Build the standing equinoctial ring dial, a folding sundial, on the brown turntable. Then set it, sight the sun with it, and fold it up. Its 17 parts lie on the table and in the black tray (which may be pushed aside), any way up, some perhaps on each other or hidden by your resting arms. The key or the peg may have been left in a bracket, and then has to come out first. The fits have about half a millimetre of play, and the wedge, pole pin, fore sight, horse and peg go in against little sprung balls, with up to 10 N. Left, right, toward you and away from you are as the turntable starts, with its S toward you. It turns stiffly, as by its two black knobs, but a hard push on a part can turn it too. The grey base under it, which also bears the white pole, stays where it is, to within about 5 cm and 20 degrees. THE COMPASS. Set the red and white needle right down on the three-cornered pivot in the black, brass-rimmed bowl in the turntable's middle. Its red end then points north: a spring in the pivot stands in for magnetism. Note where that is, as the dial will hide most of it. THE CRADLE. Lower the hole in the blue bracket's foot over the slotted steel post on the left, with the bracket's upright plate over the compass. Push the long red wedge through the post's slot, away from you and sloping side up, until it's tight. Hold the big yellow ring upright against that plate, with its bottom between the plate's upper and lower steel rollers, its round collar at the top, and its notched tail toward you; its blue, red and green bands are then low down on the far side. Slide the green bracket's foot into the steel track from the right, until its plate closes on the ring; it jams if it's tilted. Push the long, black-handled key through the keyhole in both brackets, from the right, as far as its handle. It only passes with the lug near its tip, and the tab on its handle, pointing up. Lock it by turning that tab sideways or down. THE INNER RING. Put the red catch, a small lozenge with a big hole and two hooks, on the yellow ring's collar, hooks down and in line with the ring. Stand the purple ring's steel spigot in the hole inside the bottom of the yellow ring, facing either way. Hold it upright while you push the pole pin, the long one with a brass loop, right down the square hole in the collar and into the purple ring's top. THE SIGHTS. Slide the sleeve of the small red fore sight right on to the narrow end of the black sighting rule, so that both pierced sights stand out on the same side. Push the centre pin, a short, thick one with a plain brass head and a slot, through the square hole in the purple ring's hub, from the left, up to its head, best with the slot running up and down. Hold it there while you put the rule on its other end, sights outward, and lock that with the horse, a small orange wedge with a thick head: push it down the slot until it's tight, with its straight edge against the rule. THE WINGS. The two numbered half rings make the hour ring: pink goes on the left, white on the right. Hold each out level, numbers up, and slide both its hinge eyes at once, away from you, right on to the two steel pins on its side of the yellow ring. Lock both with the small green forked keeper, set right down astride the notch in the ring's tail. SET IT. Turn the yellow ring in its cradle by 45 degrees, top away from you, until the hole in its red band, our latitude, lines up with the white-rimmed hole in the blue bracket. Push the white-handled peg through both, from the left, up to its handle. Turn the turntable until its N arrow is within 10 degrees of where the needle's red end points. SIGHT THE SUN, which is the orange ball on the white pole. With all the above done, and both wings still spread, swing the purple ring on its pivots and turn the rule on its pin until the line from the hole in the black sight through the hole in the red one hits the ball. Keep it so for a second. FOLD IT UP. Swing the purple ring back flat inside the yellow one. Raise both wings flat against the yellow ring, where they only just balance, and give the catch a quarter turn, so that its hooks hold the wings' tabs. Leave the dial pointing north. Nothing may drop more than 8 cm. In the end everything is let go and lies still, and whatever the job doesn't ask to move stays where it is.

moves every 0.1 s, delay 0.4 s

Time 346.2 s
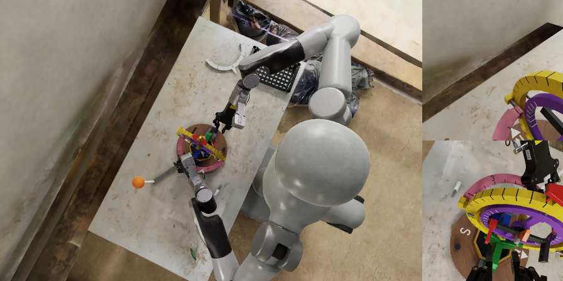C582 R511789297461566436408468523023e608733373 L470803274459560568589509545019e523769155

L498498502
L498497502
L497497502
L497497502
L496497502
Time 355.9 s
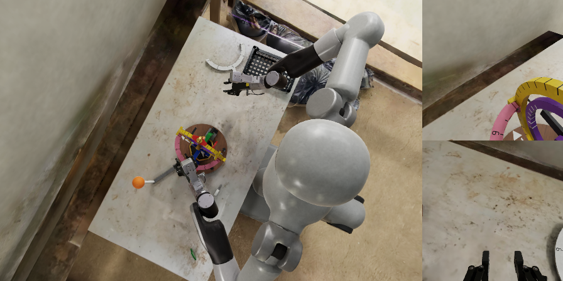C582 R519825358424564514511492599031e623728370 L471798271457557570588508547035e524766151

R506515519499511498500e499515497
R503509513500507500500e502511497
R507510507499505499500
R504505503
R501500503
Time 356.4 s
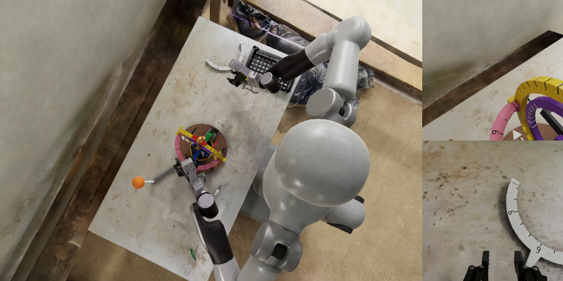C582 R525838376441570540550492587031e618736370 L471798271457557570588508547035e524766151

hold
hold
hold
hold
hold
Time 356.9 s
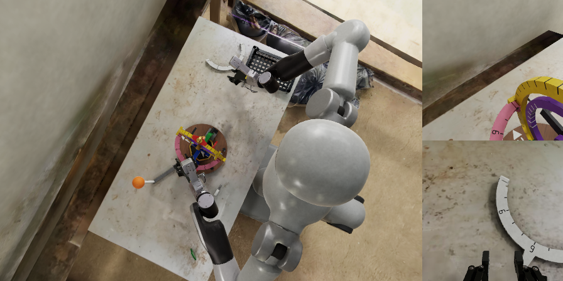C582 R526841378443570543554493584031e617739370 L471798271457557570588508547035e524766151

hold
R494502506
R487504510501500499500
R471503517501500497500
R461503524500500496500
R458506524500500502500
R463512519500500506500
R476515511499499504500
R483513508
R487511507
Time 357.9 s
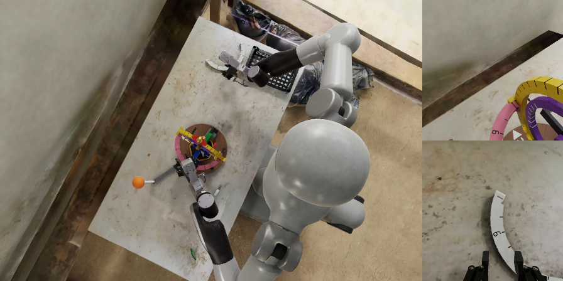C582 R516843387447573544554490583031e612744369 L471798271457557570588508547035e524766151

R488510504
R491507502
R493505501e497509496
R495503500500500500469e499507497
R499503498500500500469
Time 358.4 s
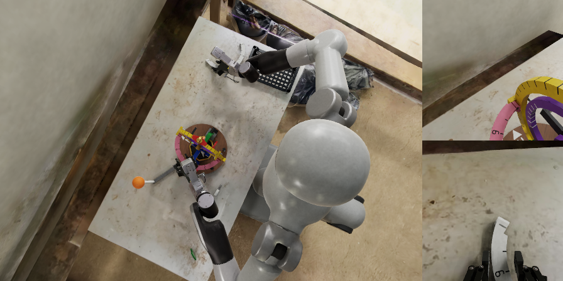C582 R506850394444570543555493583031e605752368 L471798271457557570588508547035e524766151

R500501498500500500482
R500501498500500500482
R500502497499500500482
R500502497
R499501497
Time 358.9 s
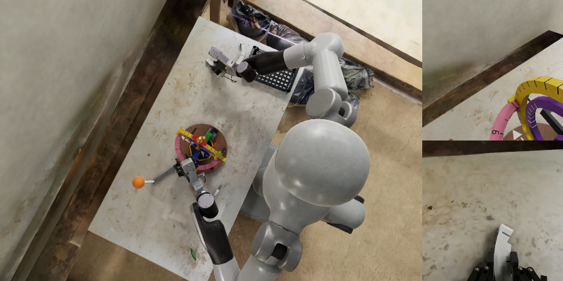C582 R504852395443570544555492583020e603754366 L471798271457557570588508547035e524766151

R500501497
R500501497
R500502497
R500502497
R500501497
R500501497
R500502497
R500502497
R500501497
R500501497
R500502497
R500493497 L497499498498502498500
R500484497 L493497497495504496500
R498475500 L484495497494503496500
R497470501 L482495499494503495500
R498469495500492500490 L481495501493505494500
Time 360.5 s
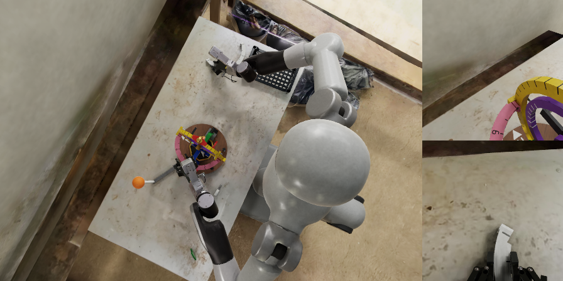C582 R504851395444570543555493583020e604754367 L471799271459558570588507547035e523766151

R500470489499485498490 L481495502492506493500e465485514
R506467476497478497490 L484495502492506494500e466481512
R509464461494473497490 L486495500493505496500
R512465455494472497490 L491496500494505496500
R511468453494472498490 L494498501494505495500e477479508
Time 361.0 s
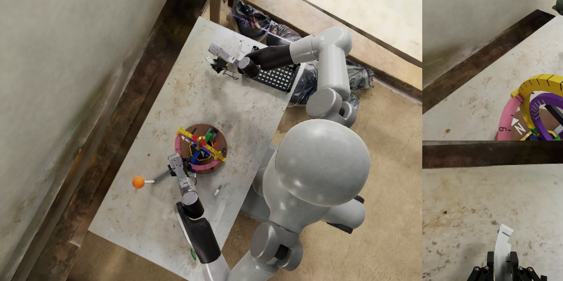C582 R504840392441572538548493587020e609746369 L466798270473571565593501538035e513763156

R511473450495472499490 L494498501494506496500e476476508
R511475451496472500490 L493497498493506497500
R510478449497471500490 L496496498491509495500
R509479450498471500490 L500496500489512494500
R508481447499471501490 L501494500487514495500e470455522
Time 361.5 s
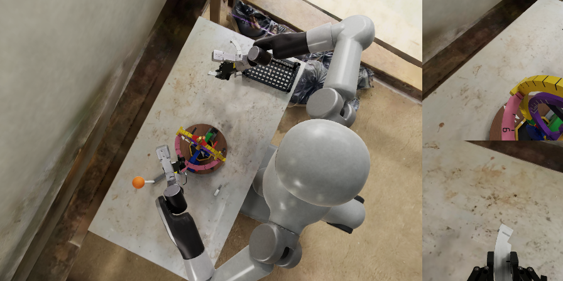C582 R509824369436577498499503600020e619731371 L463797271488581558596495527035e499753161

R507482447500471501490 L503493499486515496500
R506484444500470501490 L506491499486517497500
R505484443501470502490 L512491500485518496500
R505485440502470501490 L514490501485517498500
R505486438502470501490e474527501 L515490502486517499500
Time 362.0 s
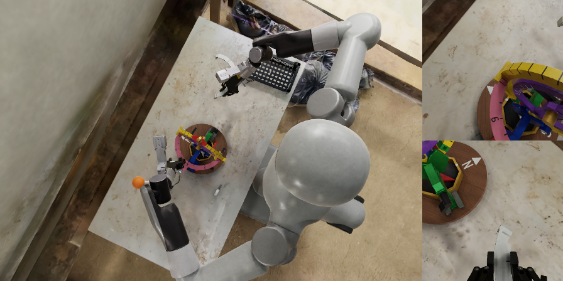C582 R516814342448577462448507585020e620727371 L465796269509591541599486508035e487737170

R504486436503471501490e468531499 L512491503490513499500e494460534
R507489435503473500490 L508492504492508499500e498465528
R506488443502476500490 L501494502494505501500
R504489452502479500490 L502497502497503500500
R503491465502484500490
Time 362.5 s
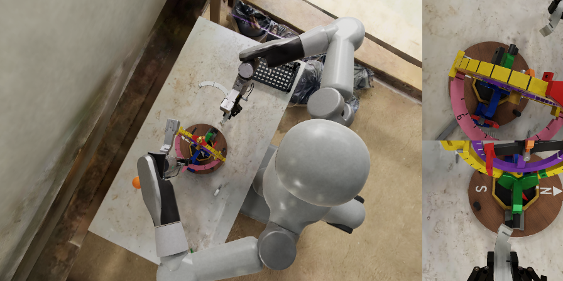C582 R520808313475579444411504546020e611735372 L475792269526596512596477482035e479718187

R502492474500488500490 Le502485505
R501495485500493500490 L498500500e502482505
R500497491500495500490 L494499499
R501498496 L496500500
R500499498e496495501 L498500500
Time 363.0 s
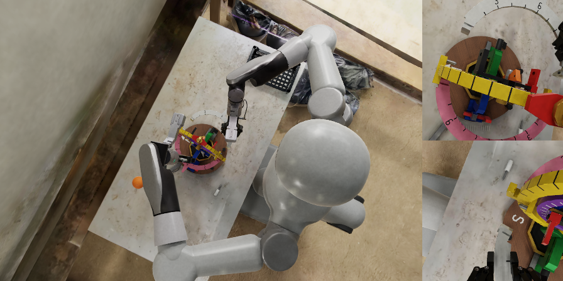C582 R523804290497582442401504511020e593745370 L477790270528596504594473477035e478709194

Re497495502
hold
hold
hold
R497502495
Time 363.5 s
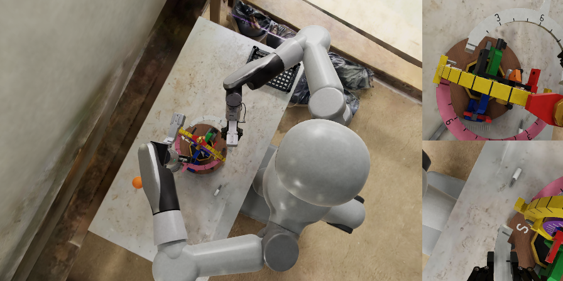C582 R524802287501581442400505505020e589746370 L477790270528596504594474477035e479705195

R493504490
R492504487
R492504487501499499490
R493503490e484498497
R495502492e488495499
R497501497
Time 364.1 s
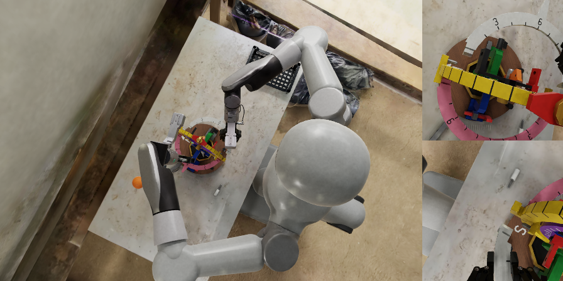C582 R522803284501582442400505505020e586746369 L476790270527596504594474477035e479705195

R500500498
hold
hold
R500499498
R500498497501499499490
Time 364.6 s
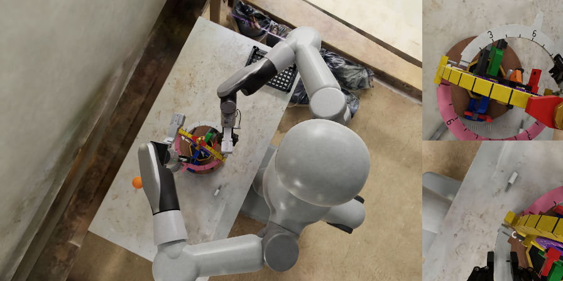C582 R520805281502582443400505505020e581746368 L476790270527596504594474477035e479705195

R500498497
R500499498
hold
hold
hold
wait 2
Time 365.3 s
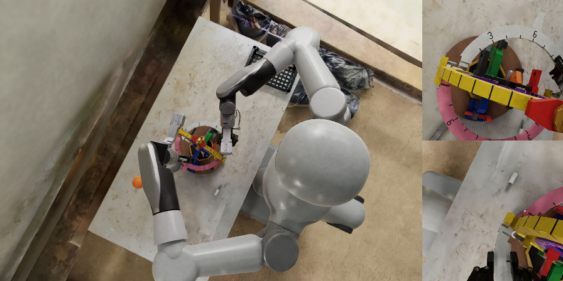C582 R519804281502583444400506505020e579746368 L476790270527596504594474477035e479705195

R499500500
R498500501
R498500501
R498500501
R498500501
R497500501e498492502
R497501501e497491503
R498501503
R498500503
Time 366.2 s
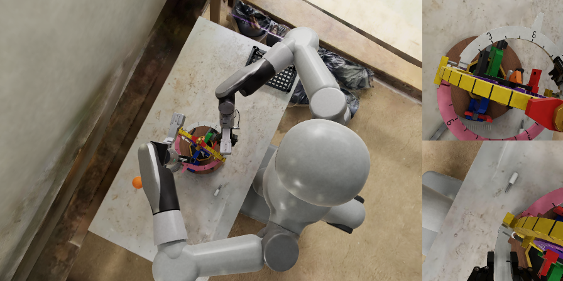C582 R519804281503582444400506504020e579746367 L476790270527596504594474477035e479705195

R498500503
R498500504
R497500504
R497500503
R496499503e499493502
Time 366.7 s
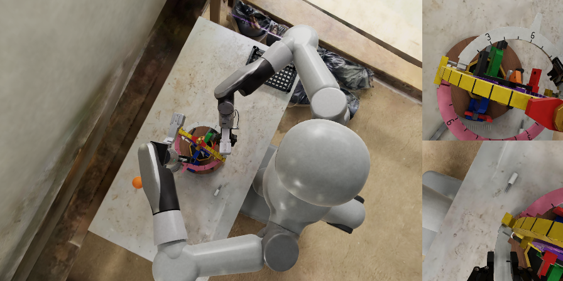C582 R518804281503582443400506503020e578743368 L476790270527596504594474477035e479705195

R496500503e498492502
R495500504
R494502505500502502490
R492503506499502503490
R494503506
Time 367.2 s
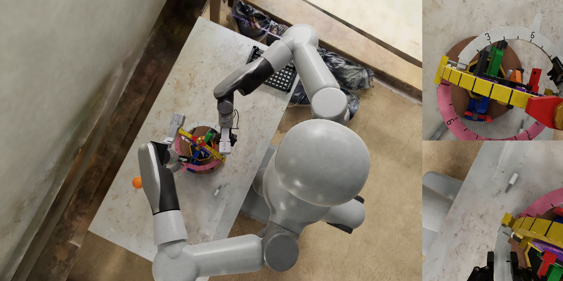C582 R518804281504582443400507503020e577743368 L476790270527596504594474477035e479705195

R494502505
R494501505
R494501505
R494501505
R494501505
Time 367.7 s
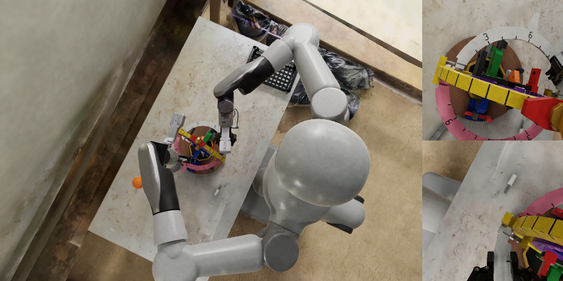C582 R518805281503581442400506503020e578742369 L476790270527596504594474477035e479705195

R494501505
R494501505
R495500504
R495500504
R495500504
R495500504
R495500504
R495500504
R495500504
R495500504
R497500503
R499500501
R500499500
R502498499501500500490
R503498498
R505498496
R506498495500500499490
R507498495
R506498495
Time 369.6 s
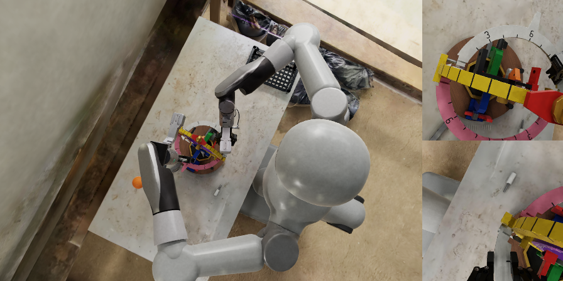C582 R518805281502582443400505505020e579742369 L476790270527596504594474477035e479705195

R505499497
R505499497
R505499497
R504499497
R504499497
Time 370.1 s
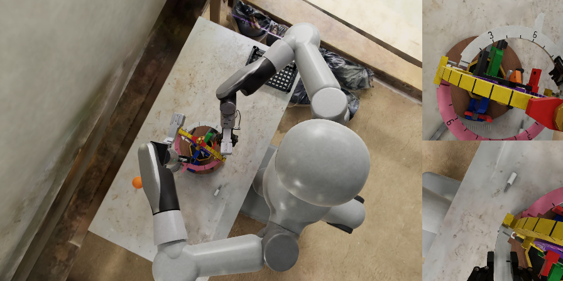C582 R519805280501582443400505506020e579742369 L476790270527596504594474477035e479705195

R504499497
R504499497
R504499497
R504499497
R504499498
R503499498
R502500498
R501500499
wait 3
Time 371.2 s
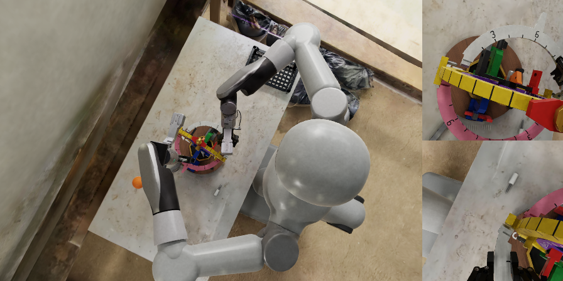C582 R520804280502582443400506505020e579742369 L476790270527596504594474477035e479705195

hold
hold
R499499498501498500490
R497499497502498501490
R497499497
R499499498
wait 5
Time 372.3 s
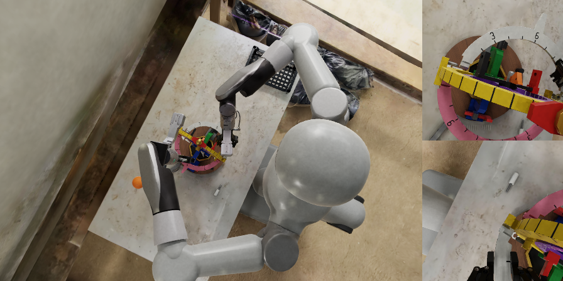C582 R519804280503583445400505504020e577742368 L476790270527596504594474477035e479705195

R499500500
R498500501
R497500501
R497500502
R497500502
R497500502
R497500502
R496500502e496495500
R496501502e496494500
R496501503
R496501504
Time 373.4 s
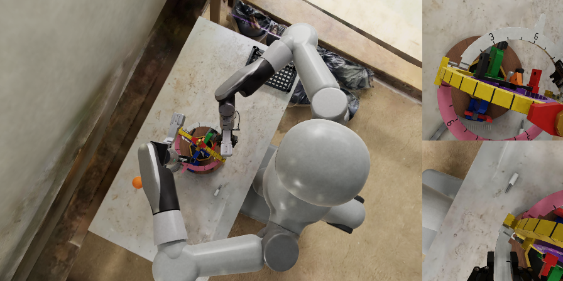C582 R519804280503583445400506503020e576741368 L476790270527596504594474477035e479705195

R496501504
R496500504
R496500505
R495500504
R495500504
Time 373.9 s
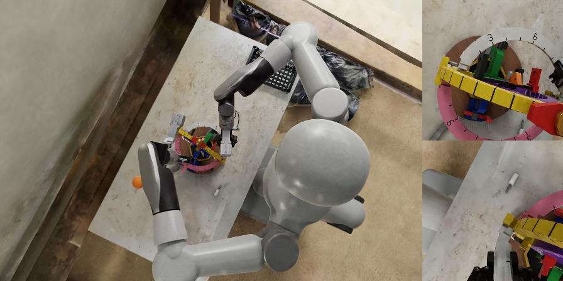C582 R519804280503583444400505502020e576740368 L476790270527596504594474477035e479705195

R494500504
R494501504
R492502506500501502490
R491503507500501503490e502496502
R492503507
R492502507
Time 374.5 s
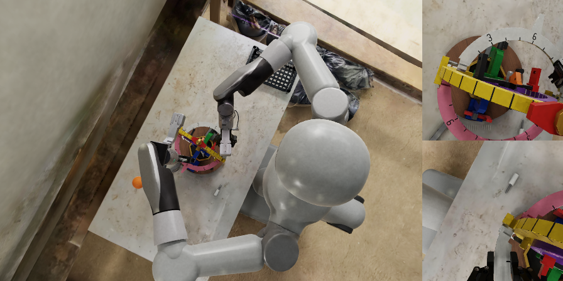C582 R518804280504583444400506502020e575740368 L476790270527596504594474477035e479705195

R493501506
R493501506
R493501506
R493501506
R493501506
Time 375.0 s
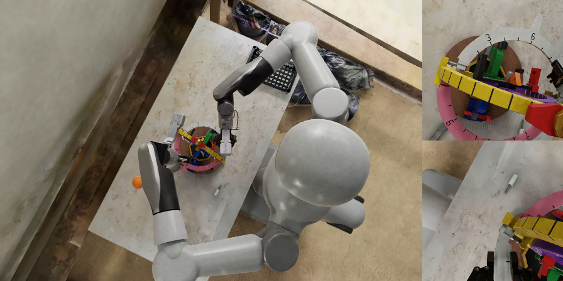C582 R518804280503582444400505501020e576739369 L476790270527596504594474477035e479705195

R493501506
R493501506
R493501506
R493501506
R493501506
R493501506
R495501504
R498500503
R498500503
R500500502501501499490
R502500500
R502500500
R503500499
R505500498501501499490
R505500499
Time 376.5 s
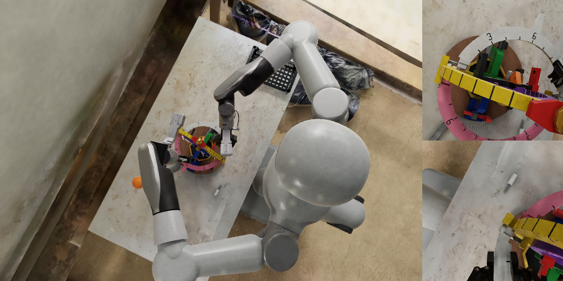C582 R518804280503583444400504502020e576739369 L476790270527596504594474477035e479705195

R503500499
R503500499
R503500500
R502500500
R502500500
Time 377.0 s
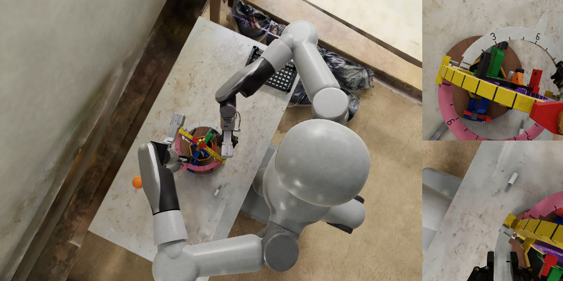C582 R519804279502584446400504503020e576739369 L476790270527596504594474477035e479705195

R502500500
R502500500
R502500500
R502500500
hold
hold
hold
R501502499500499499490
R501503498
R501502498
R501501499
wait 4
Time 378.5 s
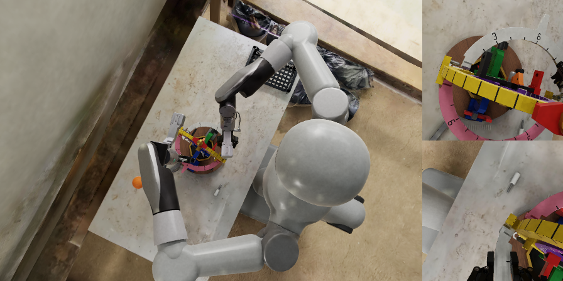C582 R520805279503584445400506503020e575739369 L476790270527596504594474477035e479705195

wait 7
R499501499
R498501500
hold
R498500501
R498500501
R498500501
R497500501
R496500501
R496501502
R497501502
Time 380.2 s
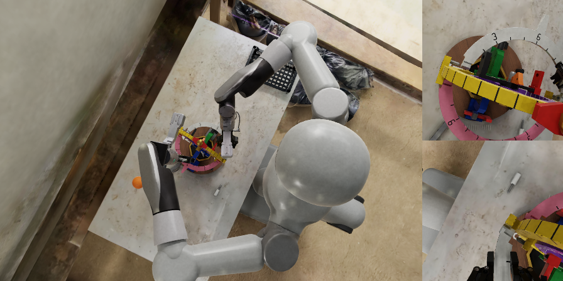C582 R520805279504584445400506502020e575739368 L476790270527596504594474477035e479705195

R497501503
R497501504
R497500504
R496499504
R496499504
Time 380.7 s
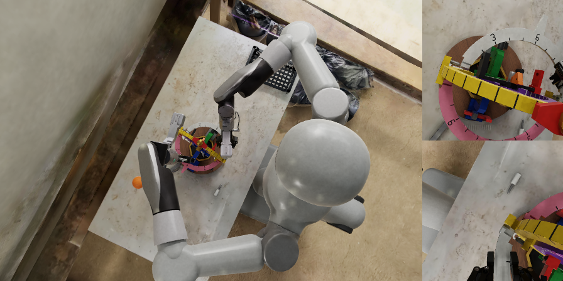C582 R519805279504583445400506502020e575739368 L476790270527596504594474477035e479705195

R495499504
R494500503
R493500503e496495500
R492501505500500502490e499495501
R491503507499500503490
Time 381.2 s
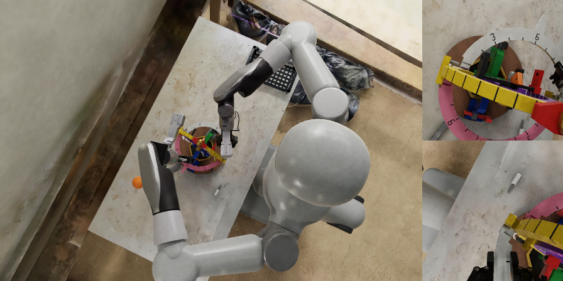C582 R519805279505583445400507501020e575739368 L476790270527596504594474477035e479705195

R493502506
R494502505501502502490
R494501505501502502490
R494501505
R493500505
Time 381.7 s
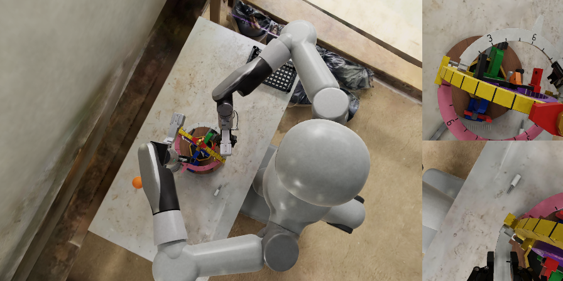C582 R519805279505582443400506499020e574738368 L476790270527596504594474477035e479705195

R493500505
R494500505
R494500505
R493500504
R493500504
R494500505
R494500505
R493500504
R495500503
R498500502502502501490
R499500501
R500499500
R502499499501501500490
R503499498
R503498497
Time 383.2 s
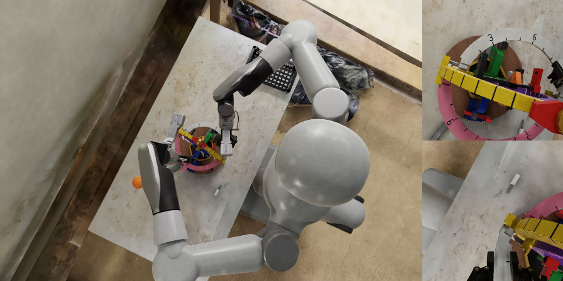C582 R519805279504583444400505500020e575738369 L476790270527596504594474477035e479705195

R505498496500500499490
R504498497
R502499497
R502499497
R502499498
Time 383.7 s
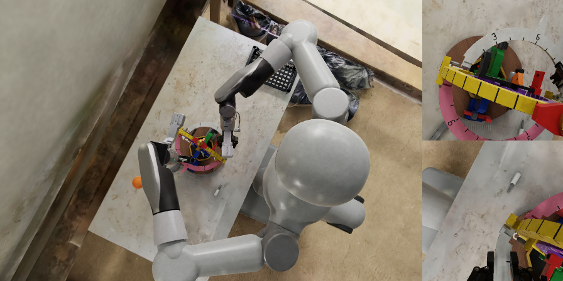C582 R520805279504584445400506502020e575738369 L476790270527596504594474477035e479705195

R502499498
R502499498
R502499498
R502499498
R502499498
R502499498
R502499498
R502499498
R502499498
R500499498500498500490
R499498499500496500490
R499499499
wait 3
